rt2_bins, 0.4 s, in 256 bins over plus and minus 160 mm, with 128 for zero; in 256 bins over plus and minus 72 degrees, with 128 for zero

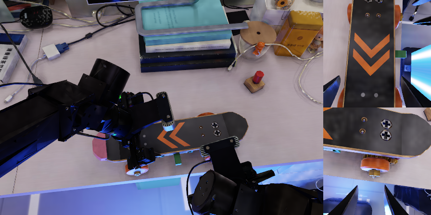R 211 -129 58, 64 -5 -77, 14 -97 18, 35. L 296 14 89, 4 -57 -82, -100 -8 1, 87. Camera 77 17 605, 49 -5 -87, -11 -99 0

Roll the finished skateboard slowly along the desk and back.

0 128 126 120 128 128 123 155 128 128 128 128 128 128 0
